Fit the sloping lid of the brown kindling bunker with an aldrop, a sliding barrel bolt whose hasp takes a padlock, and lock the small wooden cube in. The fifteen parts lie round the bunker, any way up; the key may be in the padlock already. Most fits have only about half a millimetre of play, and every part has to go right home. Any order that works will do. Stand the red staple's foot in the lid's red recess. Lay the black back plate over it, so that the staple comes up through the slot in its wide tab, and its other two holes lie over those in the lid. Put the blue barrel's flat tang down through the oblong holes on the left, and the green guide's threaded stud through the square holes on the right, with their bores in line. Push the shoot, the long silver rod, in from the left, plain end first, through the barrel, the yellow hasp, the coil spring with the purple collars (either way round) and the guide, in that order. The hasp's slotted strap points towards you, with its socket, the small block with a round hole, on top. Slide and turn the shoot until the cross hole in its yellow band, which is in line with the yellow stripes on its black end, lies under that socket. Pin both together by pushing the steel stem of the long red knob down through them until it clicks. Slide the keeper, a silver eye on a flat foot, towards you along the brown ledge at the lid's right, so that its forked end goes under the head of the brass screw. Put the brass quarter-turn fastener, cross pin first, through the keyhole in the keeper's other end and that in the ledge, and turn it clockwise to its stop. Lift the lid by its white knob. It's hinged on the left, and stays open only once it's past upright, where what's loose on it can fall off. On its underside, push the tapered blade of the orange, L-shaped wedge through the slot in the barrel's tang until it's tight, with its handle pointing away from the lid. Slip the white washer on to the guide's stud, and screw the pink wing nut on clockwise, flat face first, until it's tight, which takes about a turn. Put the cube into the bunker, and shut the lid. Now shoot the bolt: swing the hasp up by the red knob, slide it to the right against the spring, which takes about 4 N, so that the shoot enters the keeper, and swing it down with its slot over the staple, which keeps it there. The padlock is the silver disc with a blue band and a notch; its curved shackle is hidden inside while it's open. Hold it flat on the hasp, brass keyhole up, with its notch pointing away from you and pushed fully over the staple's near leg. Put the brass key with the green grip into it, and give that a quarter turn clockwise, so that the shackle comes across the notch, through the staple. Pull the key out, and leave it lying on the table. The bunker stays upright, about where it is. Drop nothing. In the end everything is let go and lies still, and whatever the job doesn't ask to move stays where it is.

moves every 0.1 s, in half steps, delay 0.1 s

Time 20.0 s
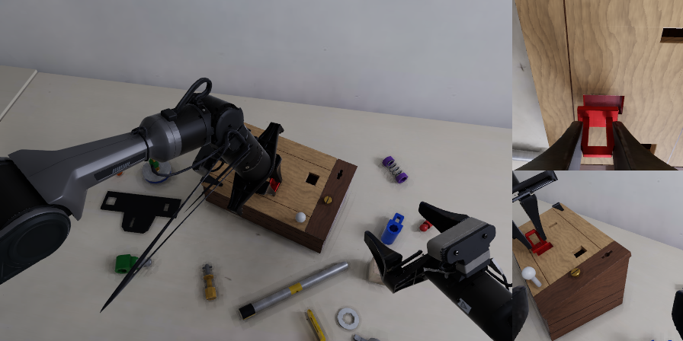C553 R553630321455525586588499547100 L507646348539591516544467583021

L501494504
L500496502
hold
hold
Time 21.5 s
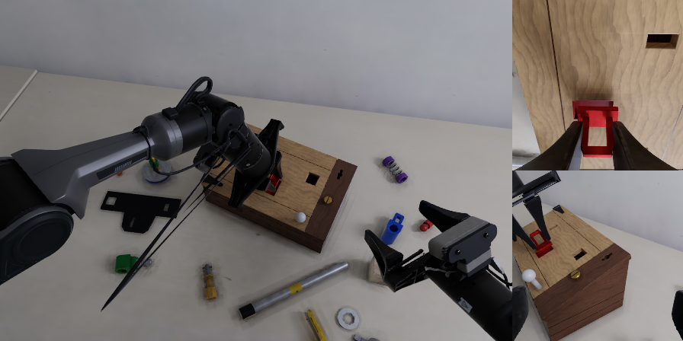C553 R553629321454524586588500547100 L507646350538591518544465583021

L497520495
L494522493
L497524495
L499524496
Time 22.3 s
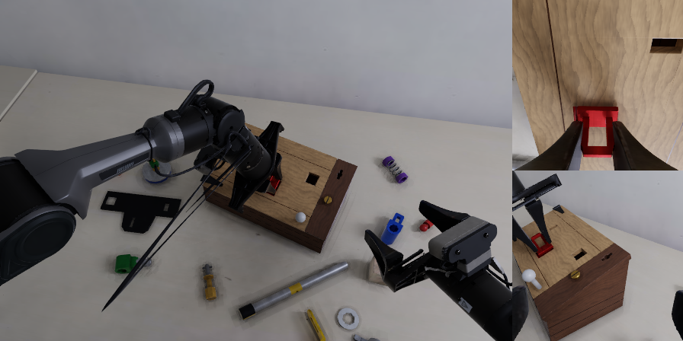C553 R553629321454524586588500547100 L507648351538591518544465583021

L499514496
L499512496
L499512496
L499512496
L499512496
L500510498
L498510498
L498510498
L500508498
L500508498
L500508498
L498508498
L500508498
L500508498
L500506498
L498506498
L498506498
L498508498
L501504494
L502498491
L500498492
L501500494
L500500492
L500500492
L500500492
L502500491
L502500491
L502500491
L502502491
L501504494
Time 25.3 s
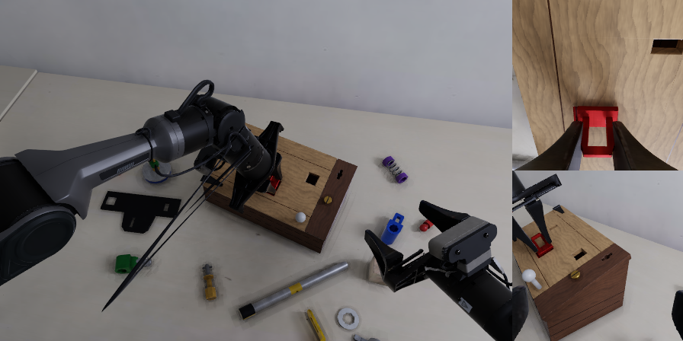C553 R553629321454524586588500547100 L507648351538591518543465583021

L501506496
L501508496
L500506500
L500506502
L500506502
L500506502
L500506502
L500506502
L500506502
L500506502
L500506502
L500506502
L500506502
L500506502
L500506502
L500506502
L500506502
L498496500
L496486499
L500482492
L507476484
L503482493
L499484504
L497482505
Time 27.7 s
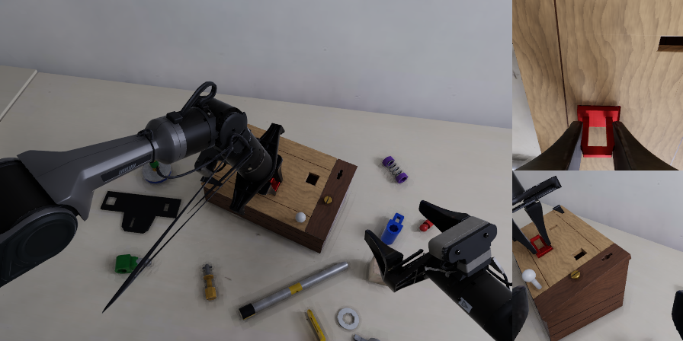C553 R553629321454524586588500547100 L507648350537591518544466583021

L499482504
L499482504
L499482504
L499482504
L499482504
L499482504
L499484504
L501486504
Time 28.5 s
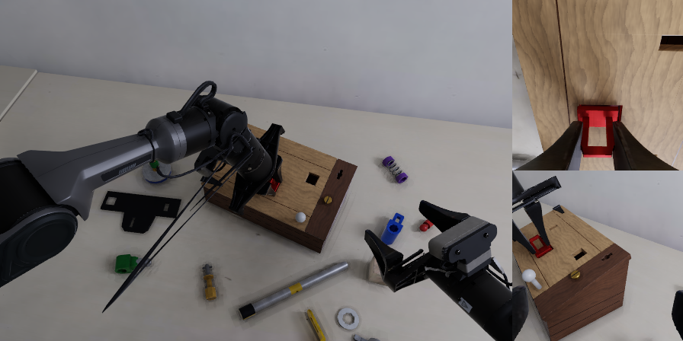C553 R553629321454524586588500547100 L507648349536592516545468583021

L504484507
L504484509505498495490
L504486507505498495490
L504488507
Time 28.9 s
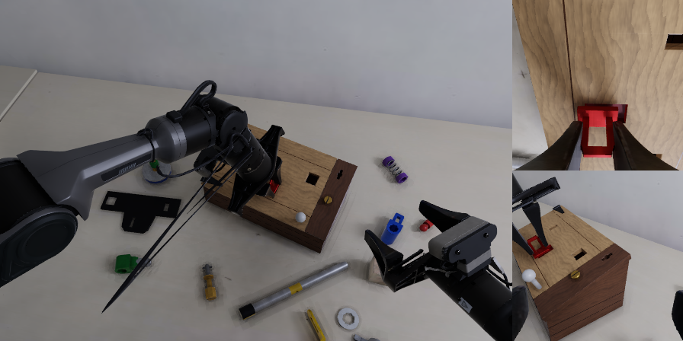C553 R553629321454524586588500547100 L507648349536592516545468583021

L501490506
L500494502
hold
hold
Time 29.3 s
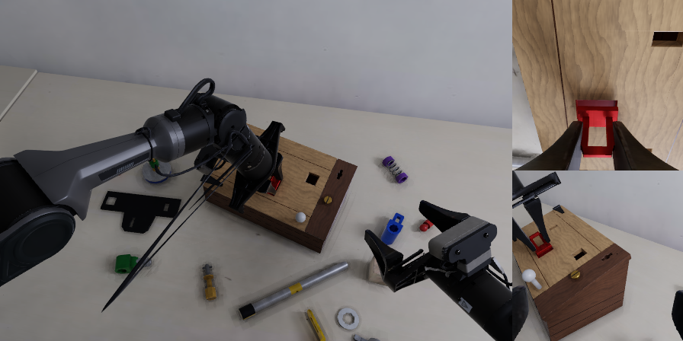C553 R553629321454524586588500547100 L507646350538591518544465583021

L498502498
L498504498
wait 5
L500504498
L500506498
L500508500
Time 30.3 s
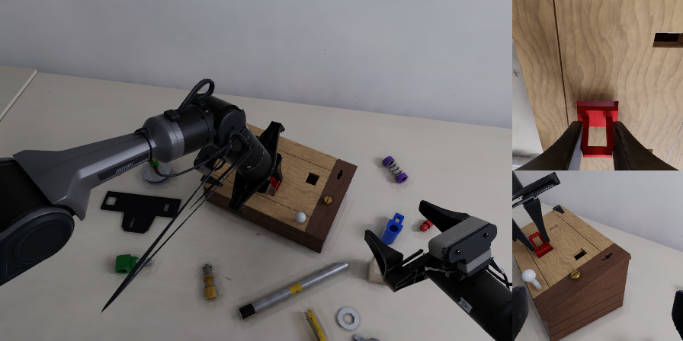C553 R553629321454524586588500547100 L507647349537591517544466583021

L502506502
L502506502
L502508502
L500510500
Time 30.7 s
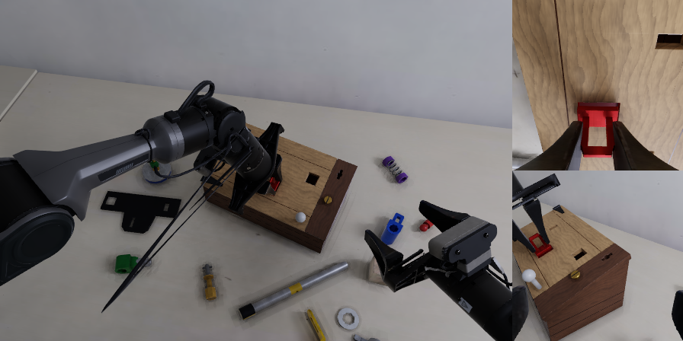C553 R553629321454524586588500547100 L507647350538591518544465583021

L500510500
L498512498
L498510498
L500510502
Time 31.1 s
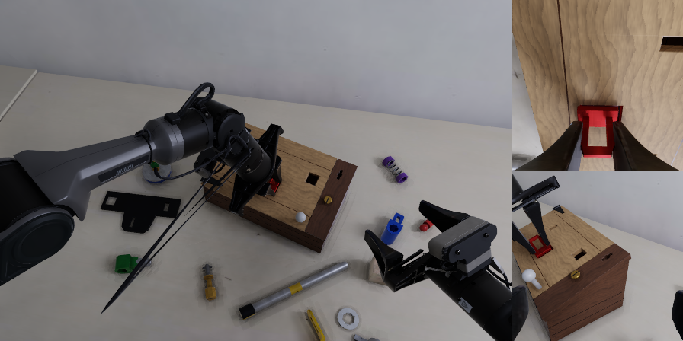C553 R553629321454524586588500547100 L507648349538591518543465583021

L503510503
L502510502
L502510502
L502510502
L502510502
L502510502
L502510502
L500510502
L500508502
L500508502
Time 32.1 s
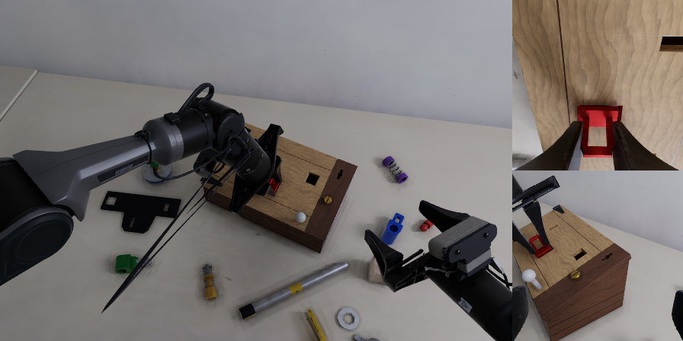C553 R553629321454524586588500547100 L507648349538591518544465583021

L500508502
L500508502
L500506502
L500506502
L500506502
L500506502
L500506502
L500506502
L500506502
L500502502
L500498502
hold
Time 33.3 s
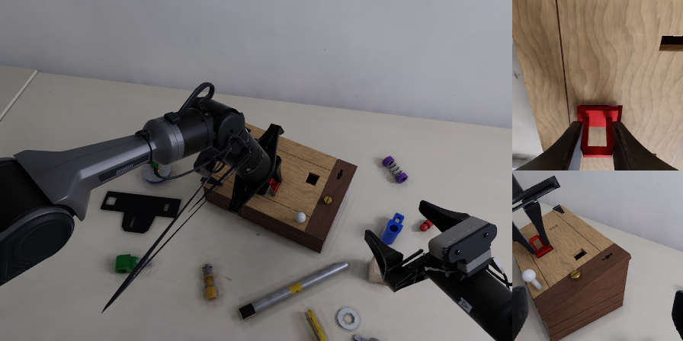C553 R553629321454524586588500547100 L507648349538591518544466583021

L501498504
L501498504
L501496506
L499496506
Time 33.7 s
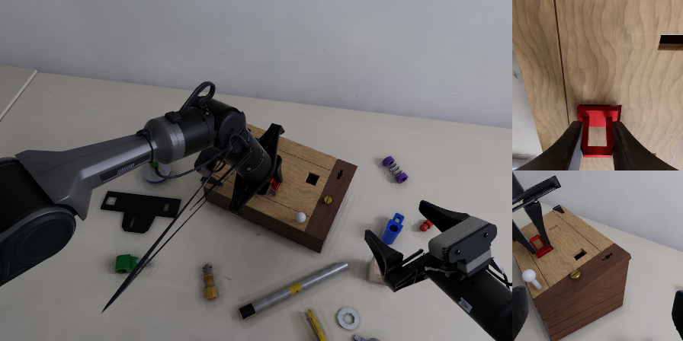C553 R553629321454524586588500547100 L507648350538591518544466583021

L499496504
L498490500
L498490500
L498492500
L498494502
L498496502
L498498502
L500498500
L503498497500502500490
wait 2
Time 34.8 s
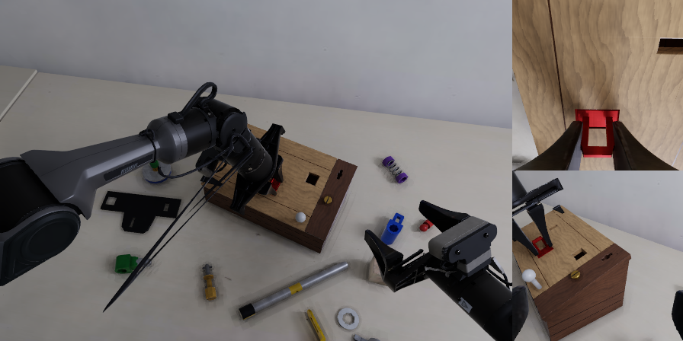C553 R553629321454524586588500547100 L508649350538591517544466583021

hold
hold
L502498498500502500514
L502500500500500500509
L502500500500500500506
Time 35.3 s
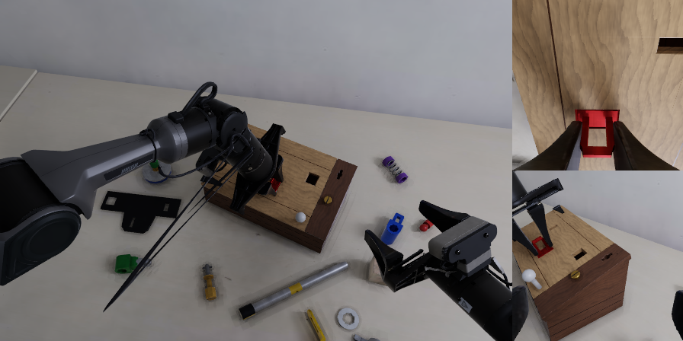C553 R553629321454524586588500547100 L508650350537591517545466583030

L500494500
L500490500
L500492500
L491476498
L483460497
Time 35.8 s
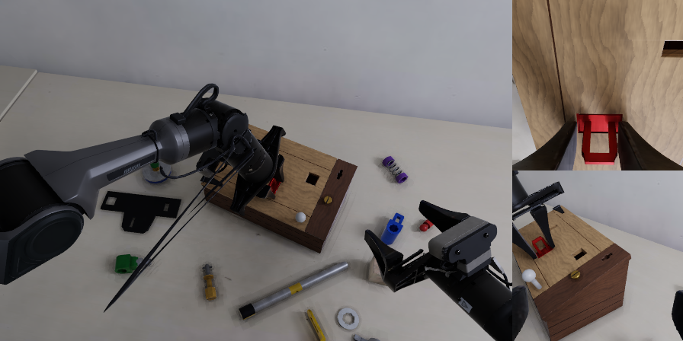C553 R553629321454524586588500547100 L508650350537591517545467583030

L478454494
L476456491
L472448492500502502500
L467440491501504504500
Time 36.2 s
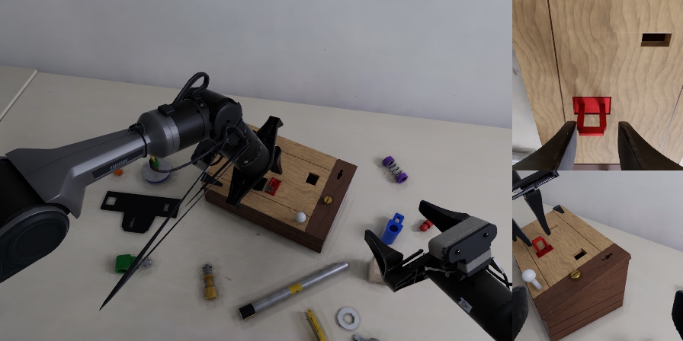C553 R553629321454524586588500547100 L506642350538591518545465582030

L444464508513530514500
L422488529527556523500
L407516542535576529479
L397536543536584535479
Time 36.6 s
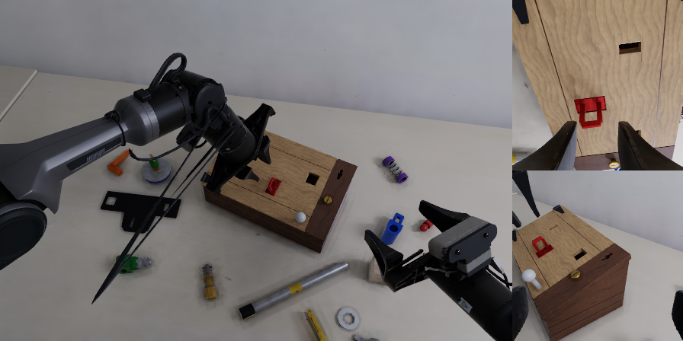C553 R553629321454524586588500547100 L497638353536591519565461566020

L396542539537586537489
L399540536536588535500
L400538532534590536500
L400538528532590534500
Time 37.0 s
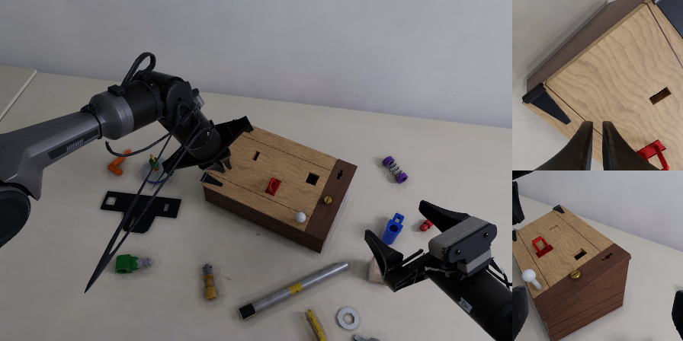C553 R553629321454524586588500547100 L481645359529594519592467520007

L399538524528590535500
L398538520528590535500
L401538515526590533500
L404538510523588532500
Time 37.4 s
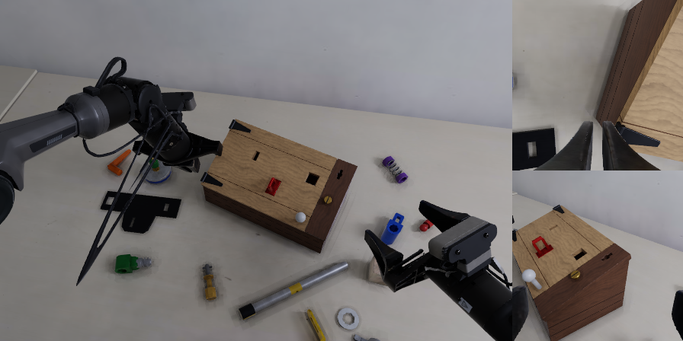C553 R553629321454524586588500547100 L466652363523595520594484468007

L417536505518578529500
L427534501514568526500
L453536498510544516500
L471540498506524509500
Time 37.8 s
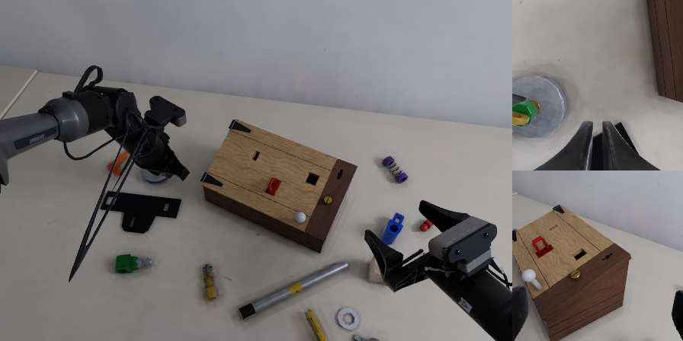C553 R553629321454524586588500547100 L454657364519596519575499434007

L485530497501510506500
L491522496
L492516493
L492514493
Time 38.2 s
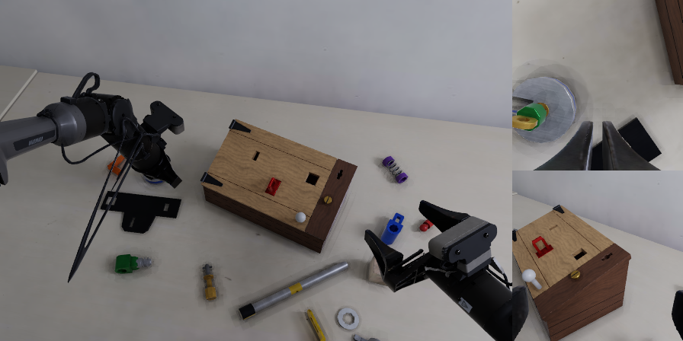C553 R553629321454524586588500547100 L454659364519596520573501431007

L492512493
L492512493
L492510493
L495508495
L495506497
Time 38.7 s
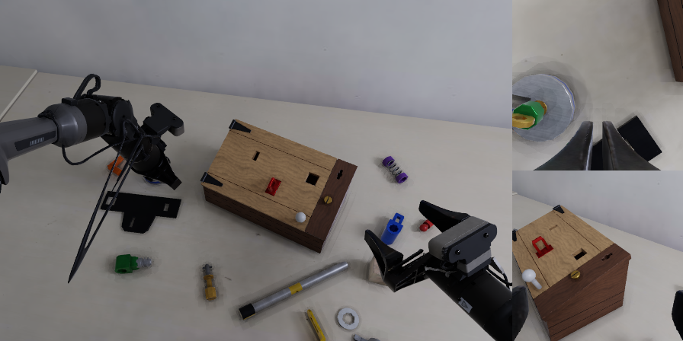C553 R553629321454524586588500547100 L453661363518596519573500431007

hold
hold
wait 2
L502516500
L500530500
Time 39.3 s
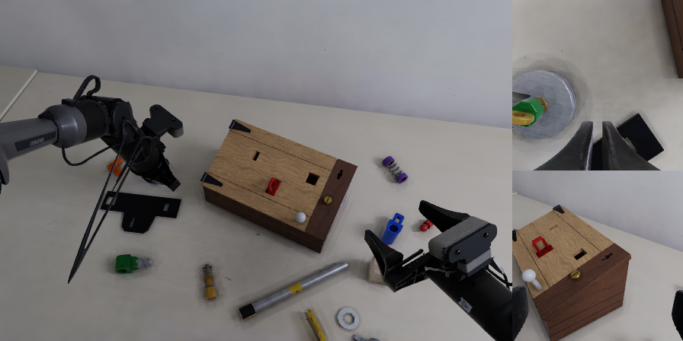C553 R553629321454524586588500547100 L453661363518597519573501431007

L502544500
L502548502
L500540498
L497530495
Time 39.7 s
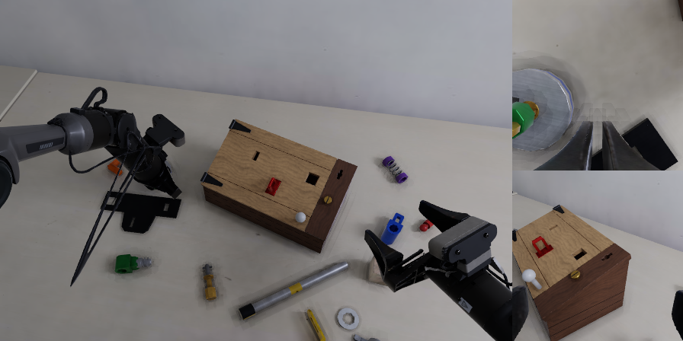C553 R553629321454524586588500547100 L452669363516597519572501430007

L491516488
L488506482
L485500479
L483494479
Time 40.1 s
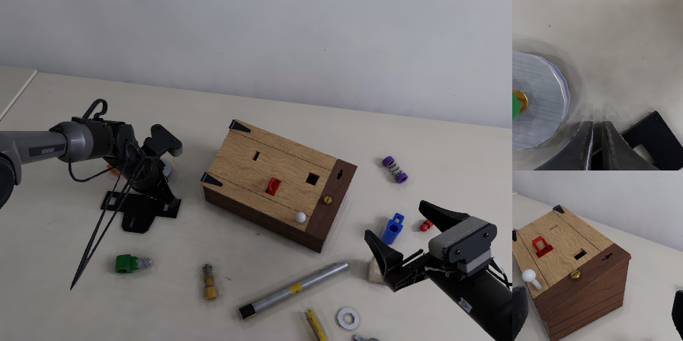C553 R553629321454524586588500547100 L450672361516597519572502430007

L482494475
L482494475
L482494475
L482494475
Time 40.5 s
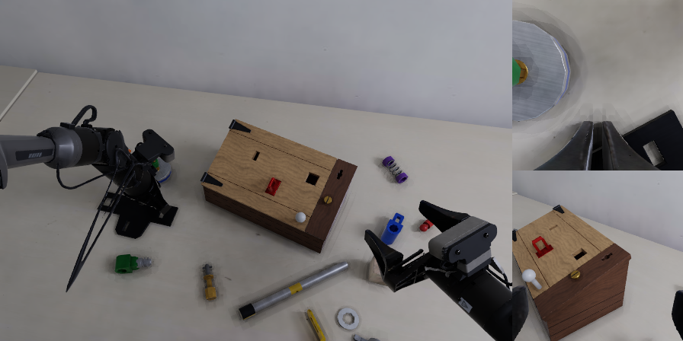C553 R553629321454524586588500547100 L446672357517597519572502430007

L482494475
L482494475
L482494475
L482494475
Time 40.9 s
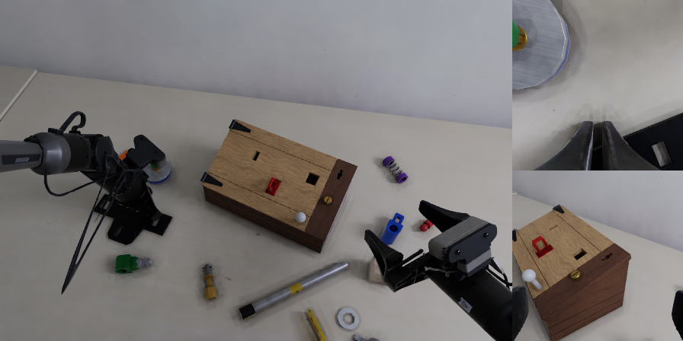C553 R553629321454524586588500547100 L443672353517597519572502430007

L482494475
L482494475
L480494476
L480494476
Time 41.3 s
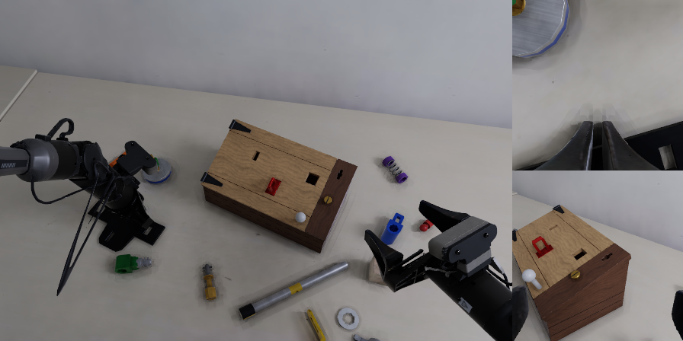C553 R553629321454524586588500547100 L439672350517597519572502430007

L482496475
L482494475
L482494475
L482496475
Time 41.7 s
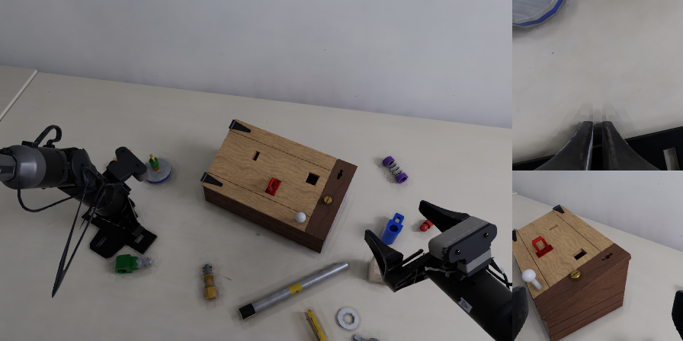C553 R553629321454524586588500547100 L436672346517597519572501430007

L482496475
L482494475
L488484480
L493472487
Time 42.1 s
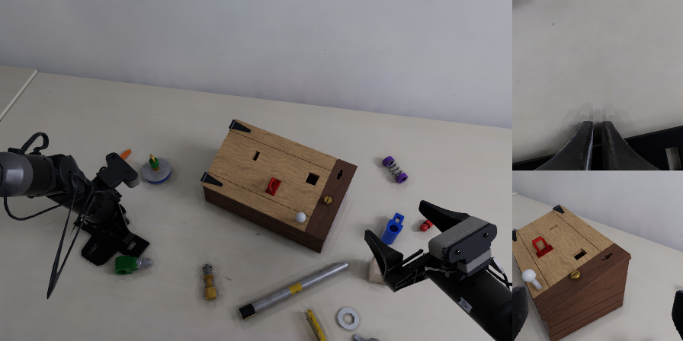C553 R553629321454524586588500547100 L432672343517597520572502430007

L505452497
L513434501
L516430507
L515432511
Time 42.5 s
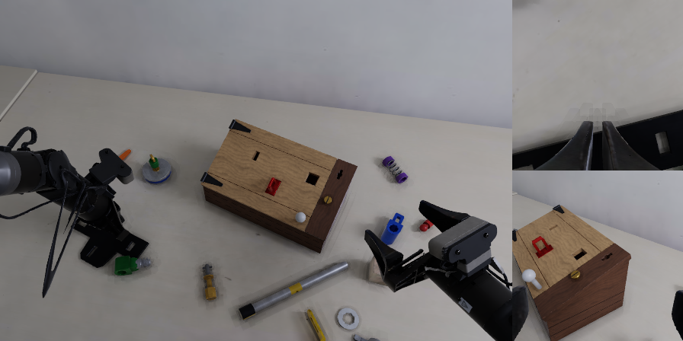C553 R553629321454524586588500547100 L432665342517597519573501431007

L514452507
L511470504
L509482502
L509484504
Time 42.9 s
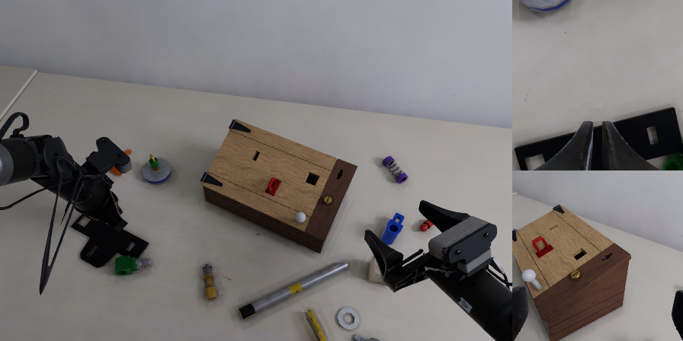C553 R553629321454524586588500547100 L433661343517597519573500431007

L509484504
L509484504
L509486504
L507492503
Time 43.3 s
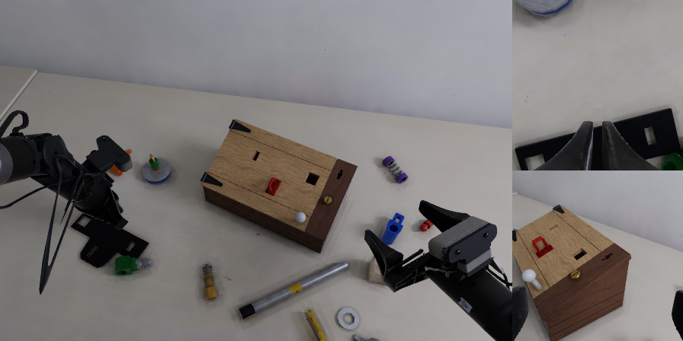C553 R553629321454524586588500547100 L434659343518597519573500431007

L502496502
hold
hold
L496484499496492499500
L491468498493482495500
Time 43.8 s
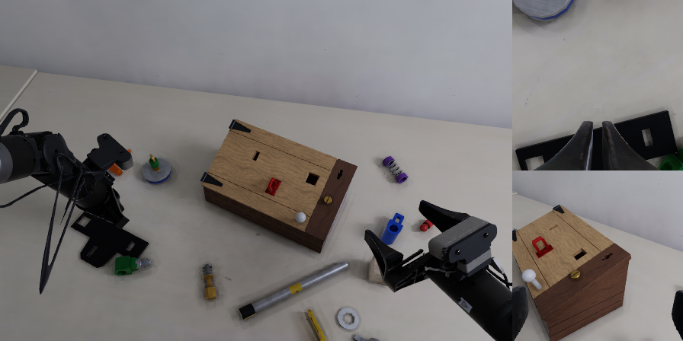C553 R553629321454524586588500547100 L434658344518596520573500432007

L484472491481450490500
L478486482470422486500
L473500477462400486540
L472504475460392484540
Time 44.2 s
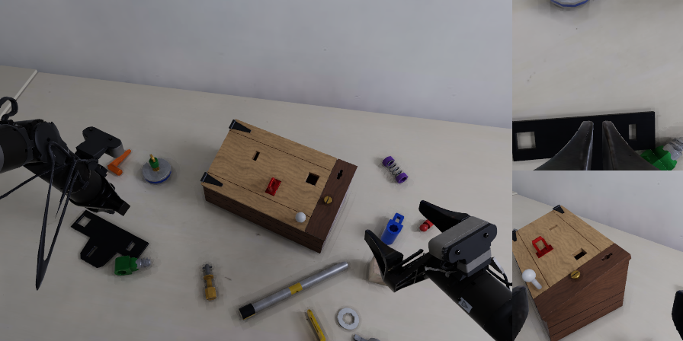C553 R553629321454524586588500547100 L432654341518598513591488461020

L472508475458388486540
L474510475457388489540
L478512474455386491540
L480512472455386491530
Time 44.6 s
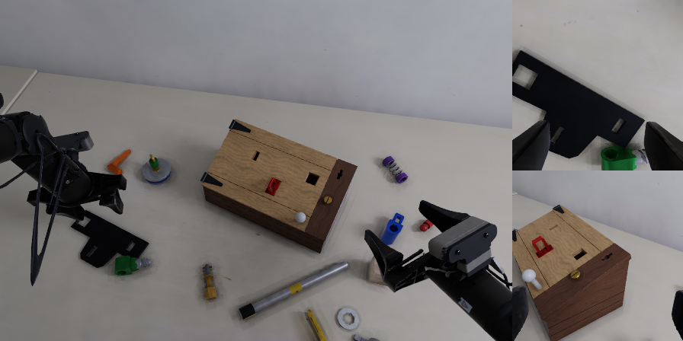C553 R553629321454524586588500547100 L428654338518598504595482524085

L482512471456390493514
L484512473456392495500
L489522476460408496500
L491532479465422497500
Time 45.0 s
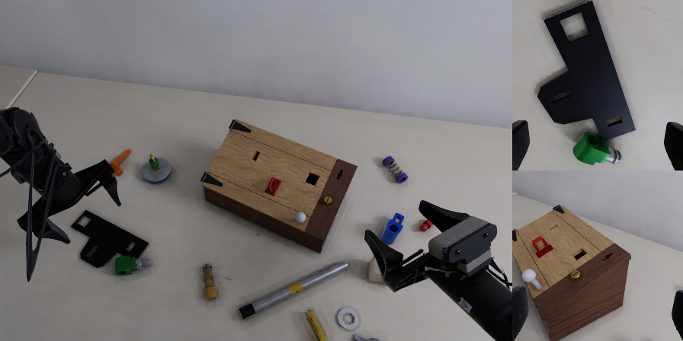C553 R553629321454524586588500547100 L425655334520598494565491575099

L499544486477452499500
L506552489485474499500
L506542491493488497500
L504530491495494497500
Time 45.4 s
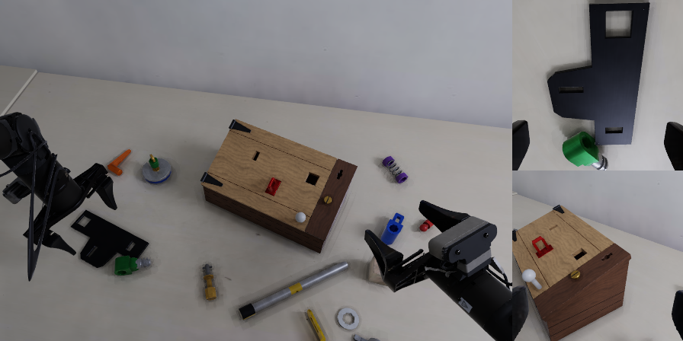C553 R553629321454524586588500547100 L424660333521597490549498587099

L502518491495496497500
L502516491495498497500
L502516489496498499500
L500516490496498499500
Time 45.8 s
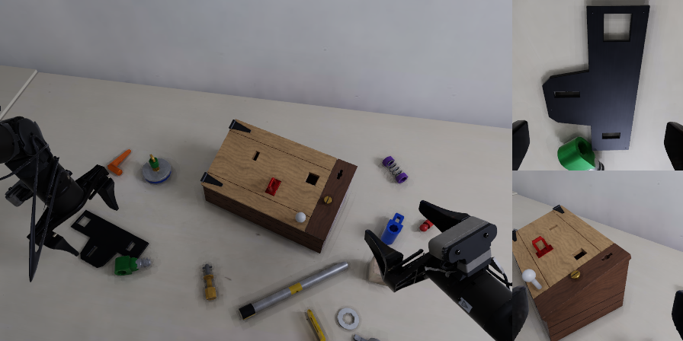C553 R553629321454524586588500547100 L425661333522597490549498587099

L500512492
L499508496
hold
hold
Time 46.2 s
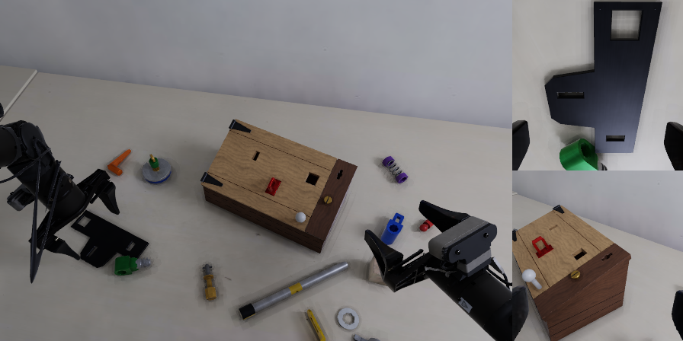C553 R553629321454524586588500547100 L425662332522597489548499588099

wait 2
L503516497498498500500
L509532492
L510542492
L511542494
